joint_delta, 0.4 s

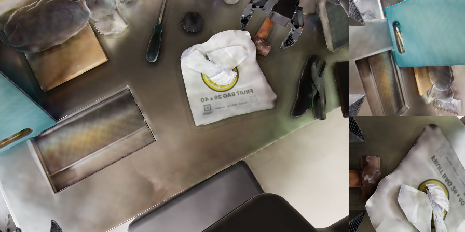R joints -54 -45 58 -31 2 -56 87, 420 -365 20, -24 35 -90, 82 57 1, 108. L joints 56 9 46 -161 22 49 -36, 262 327 169, 77 -23 -60, -29 -96 0, 108. Camera 202 11 944, 15 -8 -99, -46 -89 0

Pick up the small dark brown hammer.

R510499502487507509486500
